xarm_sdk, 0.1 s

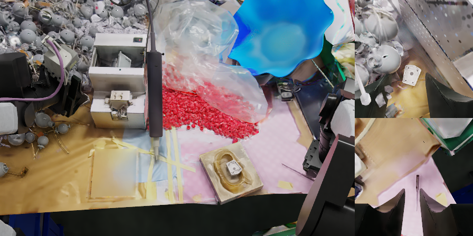R 308 -328 32, -7 -27 -96, -93 37 -4, 20. L 414 241 48, 78 -37 -50, -45 -89 -4, 47. Camera -64 -85 813, 50 8 -86, 16 -99 0
right.set_servo_cartesian([308.4, -327.8, 32.3, -177.6, -15.7, -112.5])
right.set_gripper_position(200)
left.set_servo_cartesian([413.9, 241.5, 48.2, -175.3, -60.1, -30.8])
left.set_gripper_position(455)

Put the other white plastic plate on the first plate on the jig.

right.set_servo_cartesian([307.5, -329.5, 33.3, -177.4, -15.4, -112.8])
right.set_gripper_position(191)
left.set_servo_cartesian([417.6, 238.9, 29.8, -179.1, -58.5, -28.6])
left.set_gripper_position(444)
